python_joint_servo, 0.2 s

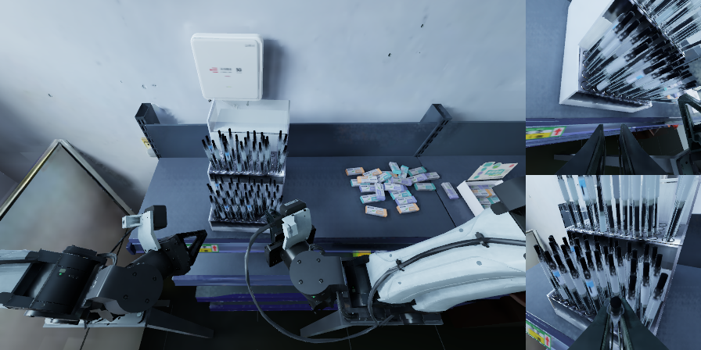R joints 88 75 9 48 60 19, 152 -57 135, 88 46 -16, 45 -89 -6, 9. L joints -94 45 14 -13 -50 -84, 114 98 116, 74 -51 -44, -12 -74 66, 15. Camera -78 -39 576, 61 0 -79, -1 -100 0
right.servo_j([1.544, 1.314, 0.153, 0.838, 1.042, 0.338])
right.gripper.move(0.009)
left.servo_j([-1.645, 0.781, 0.242, -0.233, -0.881, -1.474])
left.gripper.move(0.015)

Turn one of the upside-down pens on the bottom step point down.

right.servo_j([1.567, 1.336, 0.198, 0.804, 1.086, 0.362])
right.gripper.move(0.000)
left.servo_j([-1.645, 0.781, 0.242, -0.233, -0.880, -1.474])
